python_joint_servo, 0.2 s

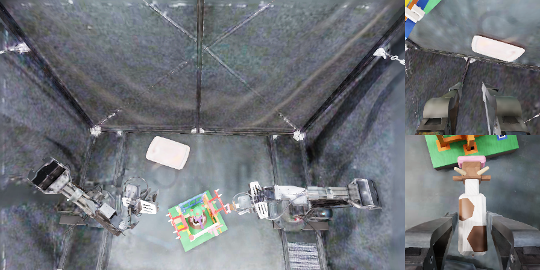R joints -2 -37 51 2 52 -17, 2 -231 146, -2 38 -92, 97 22 7, 36. L joints -32 -17 38 57 85 -131, 34 184 232, 75 -36 -55, 23 93 -28, 30. Camera -197 -1 1249, 44 -2 -90, 2 -100 3
right.servo_j([-0.027, -0.647, 0.896, 0.040, 0.913, -0.299])
right.gripper.move(0.036)
left.servo_j([-0.561, -0.301, 0.656, 0.990, 1.490, -2.289])
left.gripper.move(0.030)

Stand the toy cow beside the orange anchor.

right.servo_j([-0.213, -0.579, 0.884, 0.217, 0.895, -0.614])
right.gripper.move(0.000)
